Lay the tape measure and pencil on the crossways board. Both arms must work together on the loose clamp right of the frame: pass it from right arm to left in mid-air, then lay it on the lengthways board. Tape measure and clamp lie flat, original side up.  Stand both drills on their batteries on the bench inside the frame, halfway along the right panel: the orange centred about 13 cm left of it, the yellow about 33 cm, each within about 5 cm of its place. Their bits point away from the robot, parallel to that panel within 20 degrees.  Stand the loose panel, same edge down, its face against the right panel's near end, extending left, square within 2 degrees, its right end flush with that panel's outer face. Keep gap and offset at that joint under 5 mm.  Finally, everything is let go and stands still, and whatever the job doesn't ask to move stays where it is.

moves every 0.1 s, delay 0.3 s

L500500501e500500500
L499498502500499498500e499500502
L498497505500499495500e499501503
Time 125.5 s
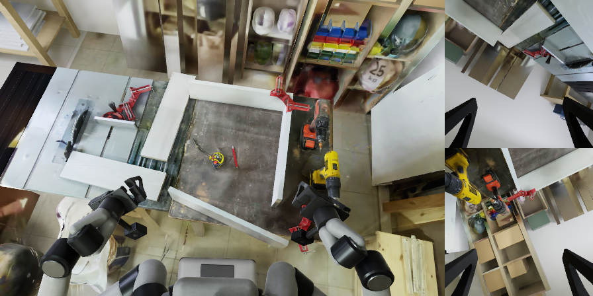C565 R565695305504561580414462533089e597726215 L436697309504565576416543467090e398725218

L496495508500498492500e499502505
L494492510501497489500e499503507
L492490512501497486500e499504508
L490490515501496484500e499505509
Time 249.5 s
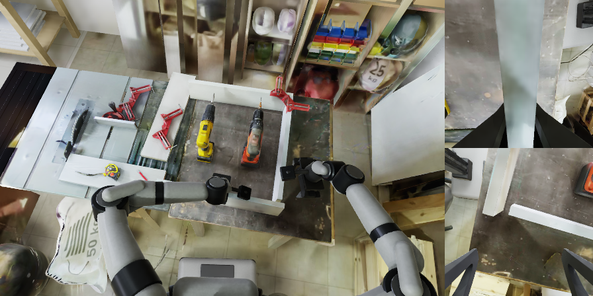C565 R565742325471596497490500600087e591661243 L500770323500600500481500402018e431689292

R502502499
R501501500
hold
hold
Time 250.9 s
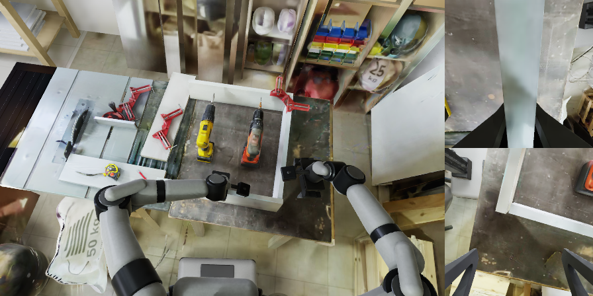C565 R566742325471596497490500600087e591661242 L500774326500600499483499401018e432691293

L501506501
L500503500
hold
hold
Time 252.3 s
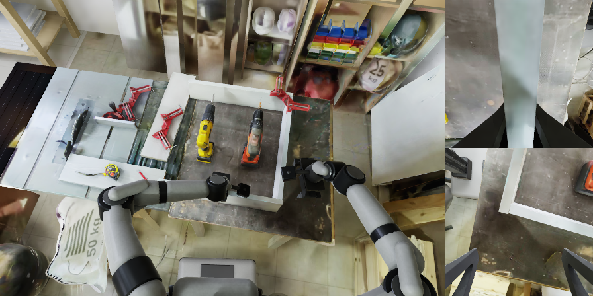C565 R566742325471596497490500600087e591661242 L500778327500600499483499401018e432694294

L500506499
L499506499
L500500500
hold
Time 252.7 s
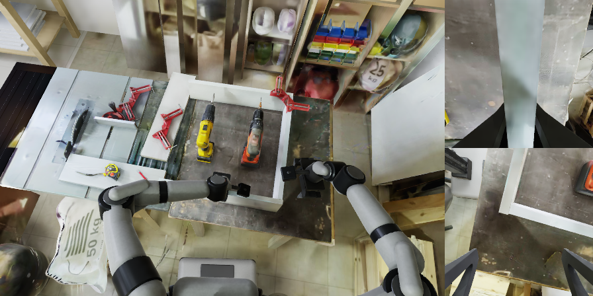C565 R566742325471596497490500600087e591661242 L500778327500600500483500401018e433694294

hold
hold
L500501499500500500524
L500501499500500500524
L500502499500500500521
L499502499
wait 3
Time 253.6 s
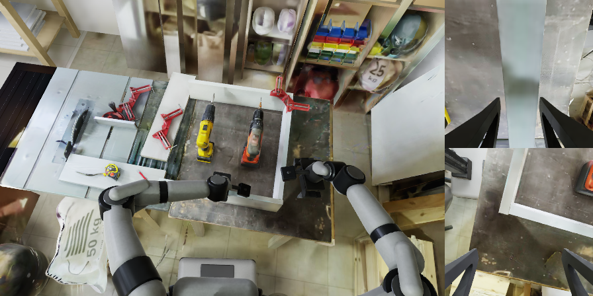C565 R566742325471596497490500600087e591661242 L501778327500600500483500402040e433694294

L499479500499500500526
L499458500499500500526
L500442502501500500540
L499443503501500500526
L497468499499499501515
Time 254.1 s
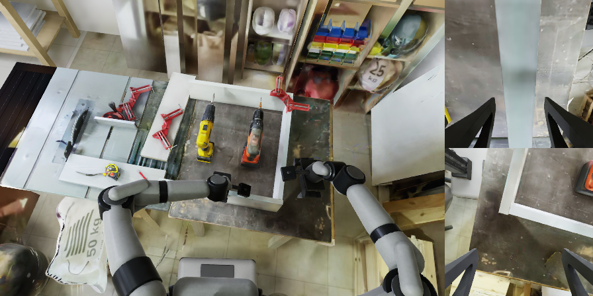C565 R566742325471596497490500600087e591661242 L501772327501600499482500402064e432690293

L497488500
L498501496
L498503496
L498503496
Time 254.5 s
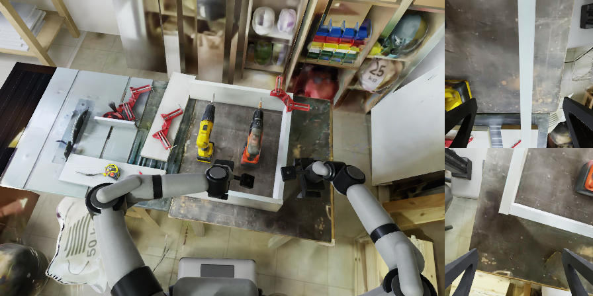C565 R566742325471596497490500600087e591661242 L502756329501600502482503402090e432680291

L498503496
L498502497
L499501499
hold
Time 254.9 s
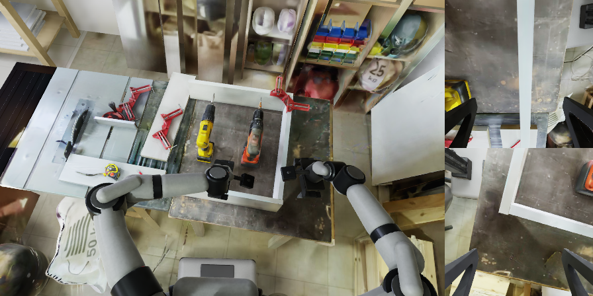C565 R566742325471596497490500600087e591661242 L501757328501600501482501402090e432680291

hold
hold
hold
hold
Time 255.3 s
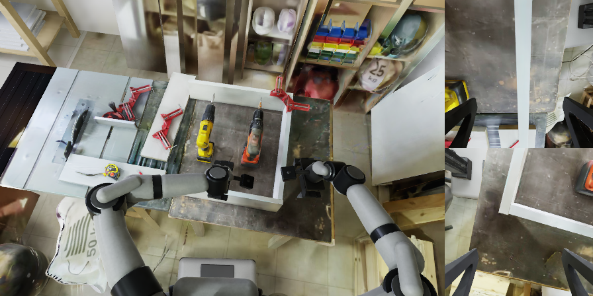C565 R566742325471596497490500600087e591661242 L501757328501600501482501402090e432680291

hold
hold
hold
hold
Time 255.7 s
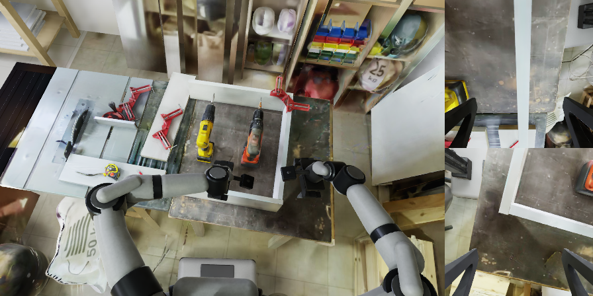C565 R566742325471596497490500600087e591661242 L501757328501600501482501402090e432680291

hold
hold
hold
hold
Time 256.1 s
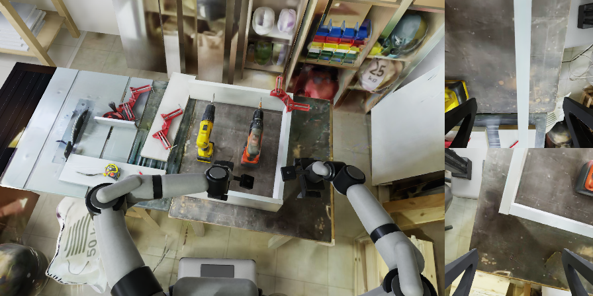C565 R566742325471596497490500600087e591661242 L501757328501600501482501402090e432680291

done
